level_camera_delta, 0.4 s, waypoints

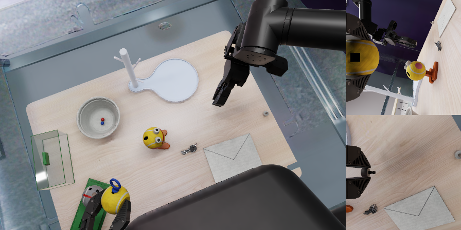R 146 815 259, -22 92 -32, -17 -36 -92, 17. L -142 699 -38, 49 9 87, -85 28 45, 56. Camera 904, 0 97 25, 100 0 0

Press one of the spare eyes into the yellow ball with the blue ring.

R387463471466538519483 L494499543506481493484
